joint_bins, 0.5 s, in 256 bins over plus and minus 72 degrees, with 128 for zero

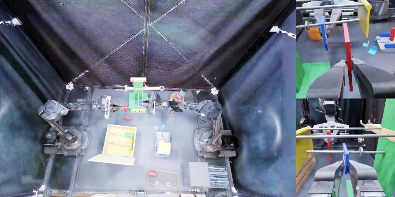R joints -40 23 28 -45 -55 27, 241 25 152, 6 99 -9, 100 -6 0, 4. L joints 61 6 58 64 -72 -24, 198 142 160, 3 -100 -8, -100 -3 0, 4. Camera -228 18 1229, 42 -4 -91, 1 -100 5

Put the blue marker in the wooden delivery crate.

137 121 138 140 129 119 0 128 128 128 128 128 128 0
